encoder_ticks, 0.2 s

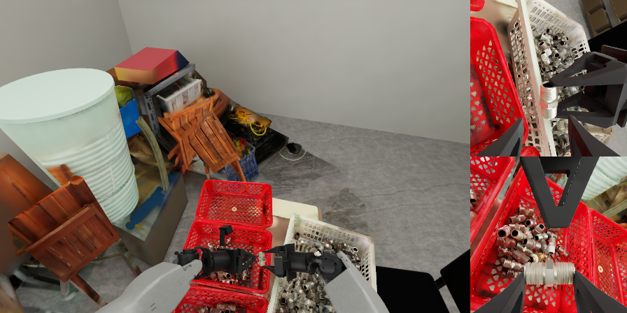R joints 2 -18 17 90 30 20 52, 507 -47 204, 31 81 -49, 85 0 53, 42. L joints 14 38 -48 -92 75 31 12, 501 11 223, 29 -84 -47, -44 -55 71, 39. Torso joints -265. Base. Camera 157 61 968, 75 -1 -66, -1 -100 0
2068,1846,2236,3070,2384,2270,2644,42,2211,2478,1502,1002,2897,2397,2186,39,-265,0,0,2048

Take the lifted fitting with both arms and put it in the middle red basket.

2064,1848,2237,3066,2383,2271,2644,37,2211,2478,1502,1002,2897,2397,2186,39,-265,0,0,2048
